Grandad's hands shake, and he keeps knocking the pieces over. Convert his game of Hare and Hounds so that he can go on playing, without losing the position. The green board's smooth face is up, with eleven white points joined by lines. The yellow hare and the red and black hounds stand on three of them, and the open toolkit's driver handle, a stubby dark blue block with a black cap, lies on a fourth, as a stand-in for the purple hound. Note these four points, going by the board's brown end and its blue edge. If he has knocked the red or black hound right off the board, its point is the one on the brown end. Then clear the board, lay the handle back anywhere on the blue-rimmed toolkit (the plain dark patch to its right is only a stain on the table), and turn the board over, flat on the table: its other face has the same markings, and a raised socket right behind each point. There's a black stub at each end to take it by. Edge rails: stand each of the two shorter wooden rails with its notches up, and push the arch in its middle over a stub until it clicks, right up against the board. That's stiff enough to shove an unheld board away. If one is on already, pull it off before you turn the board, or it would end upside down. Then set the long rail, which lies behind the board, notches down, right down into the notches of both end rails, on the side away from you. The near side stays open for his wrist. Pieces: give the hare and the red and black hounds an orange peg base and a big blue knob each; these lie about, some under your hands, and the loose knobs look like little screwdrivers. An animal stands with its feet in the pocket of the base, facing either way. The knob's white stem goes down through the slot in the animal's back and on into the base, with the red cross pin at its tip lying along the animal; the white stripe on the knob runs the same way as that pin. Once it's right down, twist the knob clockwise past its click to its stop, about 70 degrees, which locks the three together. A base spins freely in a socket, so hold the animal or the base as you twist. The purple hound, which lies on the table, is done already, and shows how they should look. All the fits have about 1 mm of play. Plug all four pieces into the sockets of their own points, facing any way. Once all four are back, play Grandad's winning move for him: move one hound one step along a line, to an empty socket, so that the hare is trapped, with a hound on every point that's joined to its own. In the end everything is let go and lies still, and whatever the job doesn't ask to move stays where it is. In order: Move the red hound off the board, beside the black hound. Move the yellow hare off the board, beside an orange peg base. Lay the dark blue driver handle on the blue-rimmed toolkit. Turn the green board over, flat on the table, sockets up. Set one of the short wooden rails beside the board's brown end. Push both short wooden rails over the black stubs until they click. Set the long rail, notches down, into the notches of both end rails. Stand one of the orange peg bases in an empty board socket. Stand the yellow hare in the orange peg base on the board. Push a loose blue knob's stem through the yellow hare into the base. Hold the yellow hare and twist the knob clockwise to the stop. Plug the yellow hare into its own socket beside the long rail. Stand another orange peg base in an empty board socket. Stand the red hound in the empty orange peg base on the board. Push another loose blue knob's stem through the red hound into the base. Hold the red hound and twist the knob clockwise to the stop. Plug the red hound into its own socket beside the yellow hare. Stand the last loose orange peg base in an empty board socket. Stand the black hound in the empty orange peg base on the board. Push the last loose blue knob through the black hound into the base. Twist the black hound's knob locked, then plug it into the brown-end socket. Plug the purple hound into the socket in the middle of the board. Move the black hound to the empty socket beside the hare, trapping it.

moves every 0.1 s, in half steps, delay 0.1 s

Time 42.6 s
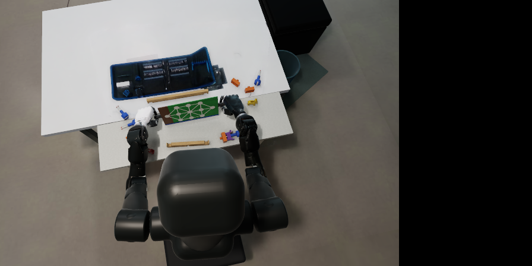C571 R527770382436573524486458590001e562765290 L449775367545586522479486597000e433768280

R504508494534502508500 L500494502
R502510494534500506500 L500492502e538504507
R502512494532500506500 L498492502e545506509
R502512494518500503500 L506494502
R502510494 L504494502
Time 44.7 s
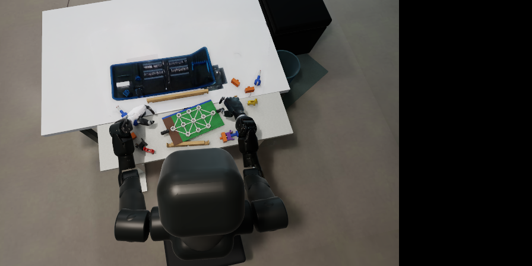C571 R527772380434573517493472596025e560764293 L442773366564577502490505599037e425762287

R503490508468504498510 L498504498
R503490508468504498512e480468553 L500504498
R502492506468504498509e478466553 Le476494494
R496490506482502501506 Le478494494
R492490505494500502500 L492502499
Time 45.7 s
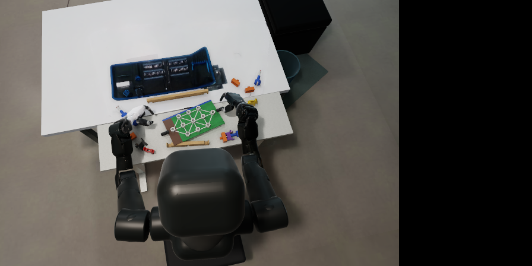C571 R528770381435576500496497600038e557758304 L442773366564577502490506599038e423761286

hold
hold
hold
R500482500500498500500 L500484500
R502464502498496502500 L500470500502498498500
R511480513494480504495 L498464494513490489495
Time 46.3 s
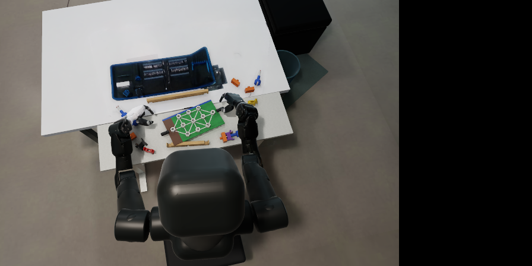C571 R527769380435576496495501600038e559756306 L442771366564576503489505599038e423762284

R521506521488464505495 L499468490521482479495
R533534522484466503500 L493496479524476472500
R533544522486472501500 L502520472524476468500
R515550509492480501500e541472521 L503538462522476465500
R504554498494488502500e532486506 L507544456521478463500
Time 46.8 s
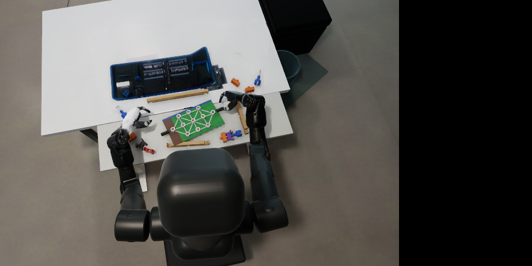C571 R529775383435570470468511594038e564749313 L440766364575559529472488595038e429768275

R508538495496494498500 L520548441503486462500
R508514499 L535548428486496465500
L540526437471508484500
L542510449460518499500e495496510
Re522492502 L540498473467518508500e490492531
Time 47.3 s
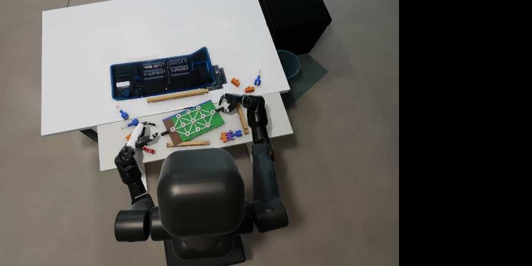C571 R530781382437569466465514593038e568747314 L449776348586544525468508594038e440775262

Re526492502 L539498491475514508500
R512502503 L526500496488510505500
R504498502 L512494503
L506498500
hold
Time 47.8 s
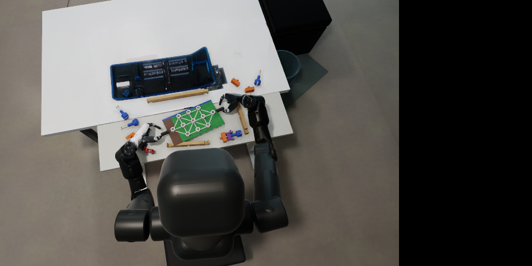C571 R530781382437570466464513593038e570747314 L452775347585550515473517595038e439774267

hold
hold
hold
hold
hold
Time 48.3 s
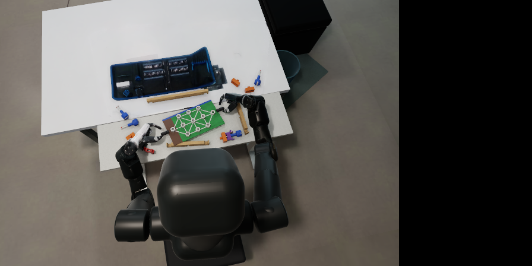C571 R530781382437569466465513593038e571747314 L453775347586550515473517595038e440774267

hold
R496512498 L510516501
R494524494 L518532503498500498500
R491526489502500498500 L520532501
R489524487 L516524501
R491520491498498500490e506502496 L508512505500498500490
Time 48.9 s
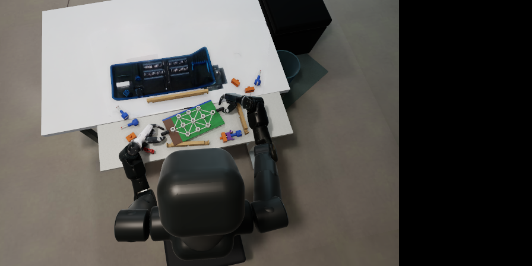C571 R529783382437570468465511593037e571747313 L457780347586549514475518595038e442775266

R494514498498498500490e510494503 L500508506500498500490
R502512500498500498470 L496506506500498500470
R506504506500502500474 L494506506500498500474e512500505
R502502504500500500491 L494504504502500500489e512500505
R502500502500500500491 L496502504500498500489
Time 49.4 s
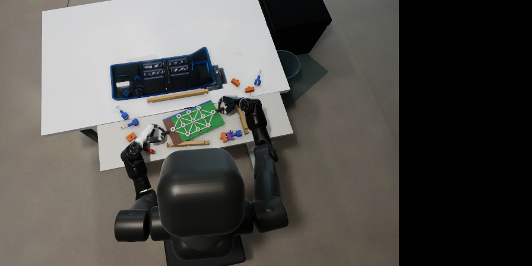C571 R528786382437570467464512593013e571748313 L457781349586549515474517595015e444775266

R502500500500500500491 L496502500500498500489
L496502500
L496502500
L496502500
L496502500
L496502500
L496502500
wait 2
R502494500 L500496500
R504488500 L502490498498502502490
R502492502500506500491 L495494512497506508490
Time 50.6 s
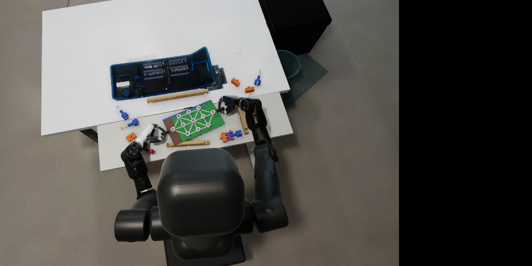C571 R528786381437570466464512592013e571748313 L457781348586548515474518595015e444774268

R498494502502512500491 L488498525495512514490
R498498500500516500491 L482498535495514518490
R496500500500514502491 L481496537497514518490
R494500502502514502491e505510488 L483496537497514518490
R494498500502514500491e503510488 L481496537497514518490
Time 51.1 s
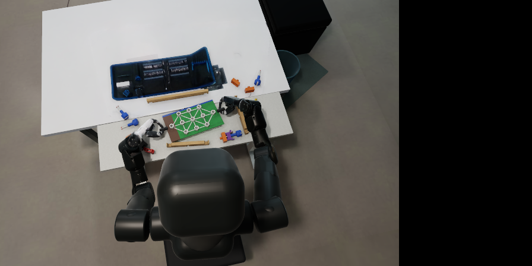C571 R528786381434570472473513595013e571750311 L454781354582557506480519596015e439771274

R498498500506512498491 L486498531503512516490
R496500502510510501491 L490502527507508515490
R496502502510510501491 L490510523509508513490
R496504498510510501491 L490512523507508511490
R494504498510510499491 L490512521507508511490
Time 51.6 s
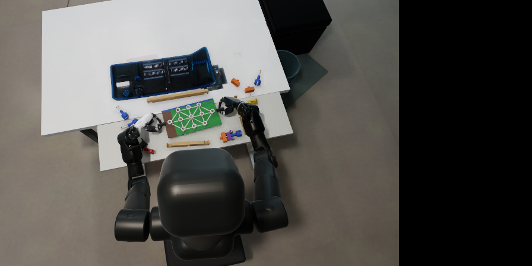C571 R527785381433572482481507598013e571753307 L451783361575566501486514598015e435768280

R494504498510510499491 L488510523509506513490e474490506
R494504498510508499491e470528474 L490510523509506513490e472490506
R492504497510508501491e464530471 L488510521507508513490
R488508495506506504491 L493510512503506508490
R492512495 L498506504
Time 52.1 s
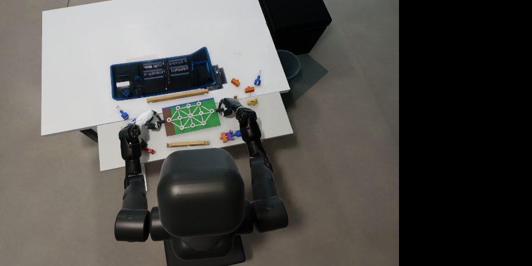C571 R527786381433574492488499599013e567758302 L450786365569573502490507599015e431766282

R496510498 L500506502
R496508500 L500508502
R496504500500500500532e480506497 L502506502500500498530
R496502500500500500532e480504497 L502502502500500498530
R492502497498502502519 L502502500500500500519
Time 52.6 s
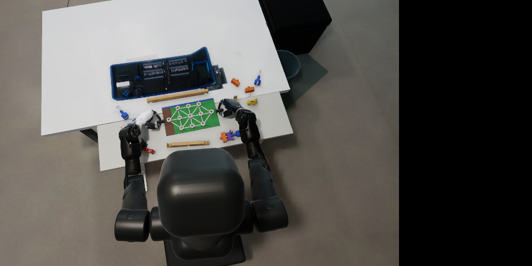C571 R527787382433574495489497599032e565759300 L449787366569573503490506599031e431766282

R492504495498500502506 L502504498500500500506
R492502495 L502504498
R494502496 L502504498
R494502498 L502504498
R500494496 L498494494
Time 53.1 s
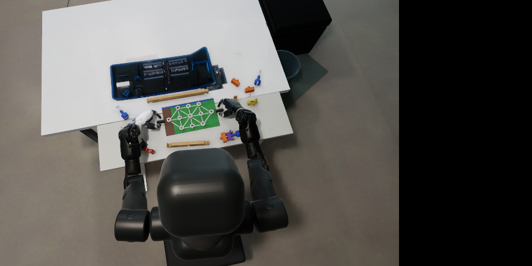C571 R527787382432573495489497599035e565759300 L449787366569573503490505599033e430766282

R508484495 L493486489
R516468499 L487466491e472492498
R522452508 L482450495e466486504
R515464509 L486462499
R507478511e496496506 L496478504
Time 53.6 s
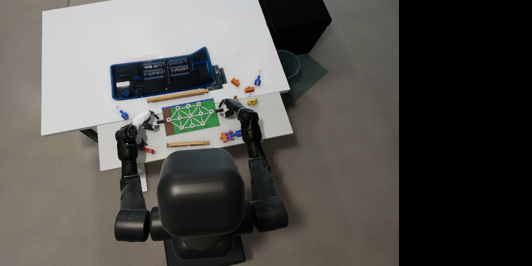C571 R529782380432573493489499599035e566759300 L446782364568573503489506599034e427766281

R502492504e492500501 L504488502
R498494504 L506490502
R498496502 L504488502
R498496502 L504488502
L504492502
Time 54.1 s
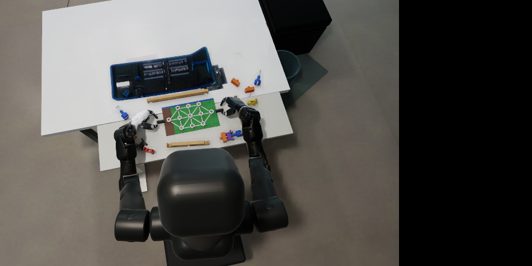C571 R530782381432573494490499599035e566759301 L446782364568573503489506599034e426765281

L502494502
hold
hold
hold
hold
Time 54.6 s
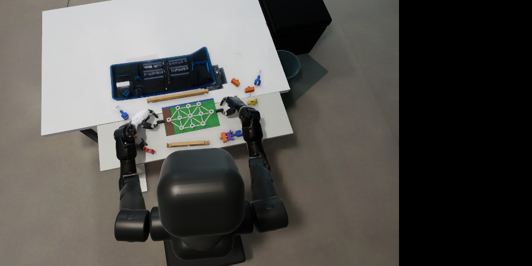C571 R530781381432573494490498599035e566759301 L446781364568573503490506599034e425765281

hold
L496488494502504500500
L493474487506510498500
L504480474514524495500
L515492463519536491500
L540506445511536491505e463502461
L559510434503530492505e467504458
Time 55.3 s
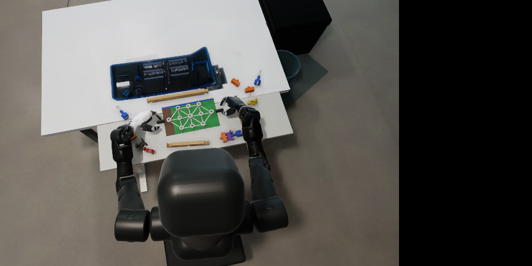C571 R530781381432573494490498599035e566759301 L451775358573568495511495599035e423765279

L576510419490518499505
L588502418480504499500
L598496423476494498500
L597494431474488498500e562528480
L580504449480490499500e577528483
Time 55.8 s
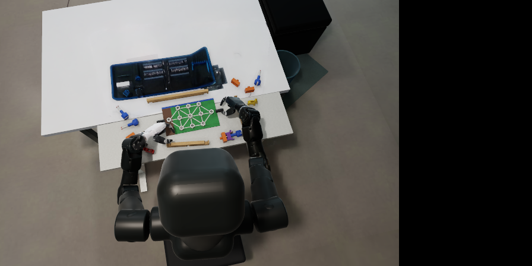C571 R530781381432573494490498599035e566759301 L469775341574565483515509598036e425769271

L564514466488492497500
L539512483492496495500
L517504489494498498500
hold
hold
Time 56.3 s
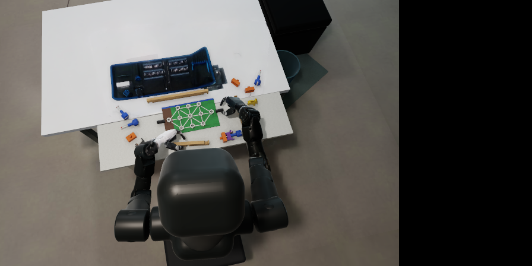C571 R530781381432573494490498599035e566759301 L481777335576562481512515598036e437773267

hold
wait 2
L504518502500500502500
L510536507500498504500
L512536503
L516526495
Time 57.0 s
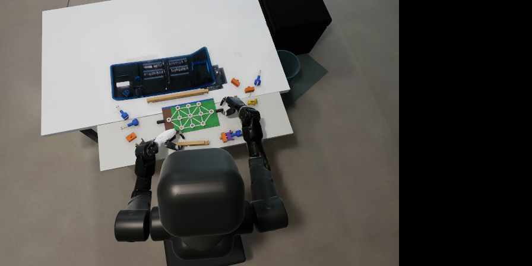C571 R530781381432573494490498599035e566759301 L480781336575564483510515598037e438774267

L510512499498502498486
L506504500498502498486
L504504502498502500468
L504502504500502500474e514502503
L502502502500500500489e514502501
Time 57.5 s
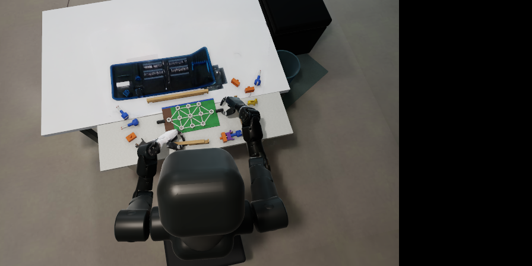C571 R530781381432573494489498599035e566759301 L482783337575563482510515598015e439774266

L504504500500500498489
L502502498500500498489
hold
L502502498
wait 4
L498486500506504498490
L494468504512506497490
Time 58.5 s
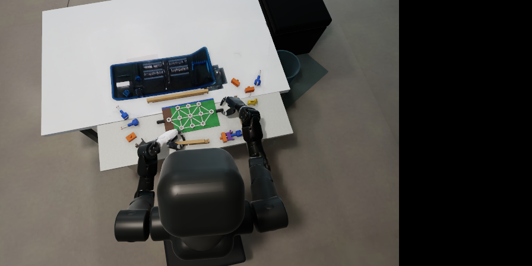C571 R530781381432573494489498599035e566759301 L482783337576563482511515598015e440774266

L469474516528514496490
L446486524542522495490
L404500531528528502490
L379502534509534509490e354436552
L367492545491532517490e348406588
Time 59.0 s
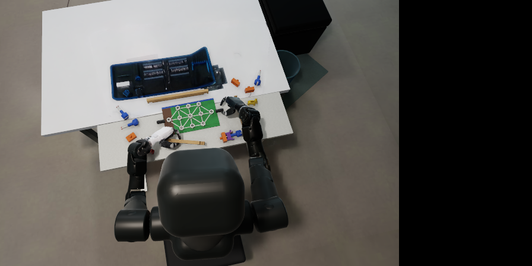C571 R530781381432573494489498599035e566759301 L473780339577560478532494594015e429771268

L365488543474532526490
L397492539474524522490
L431498537483514515490
L470498522491508507490e471452540
L489494511e477470516
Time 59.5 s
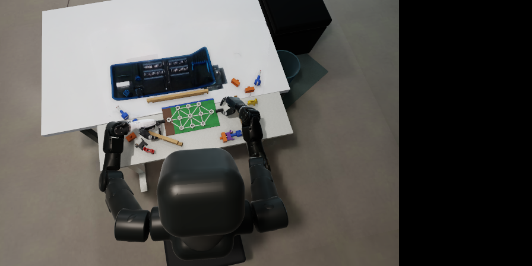C571 R530781381432573494489498599035e566759301 L451782345562561450551516584015e408753285

L492494505
L496492506
L498494506
L498494506
L498494504
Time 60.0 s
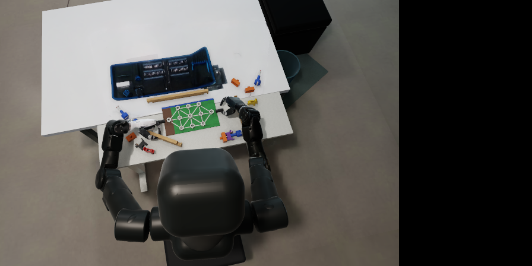C571 R530781381432573494489498599035e566759301 L450781345561562450552517584015e406751287

hold
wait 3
L498508504502502498490
L494514506
L496510504
Le490490503
